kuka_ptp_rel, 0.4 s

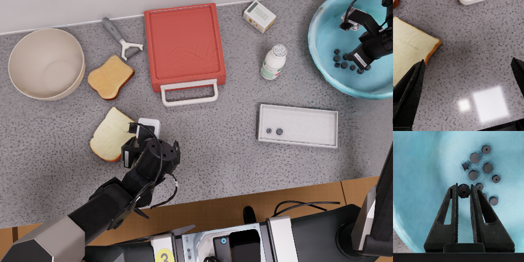R joints -14 131 -116 59 14 -49, 443 -396 104, 21 16 -96, 60 -80 0, 12. L joints -48 92 -47 5 24 -23, 280 126 144, 62 -16 -77, -25 -97 0, 94. Camera 109 54 987, 22 -3 -98, -15 -99 0

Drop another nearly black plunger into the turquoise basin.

R: PTP_REL {A1 -2.28, A2 5.58, A3 -3.55, A4 -1.34, A5 0.31, A6 -1.91}
R: GRIP(7.5)
L: GRIP(95.0)
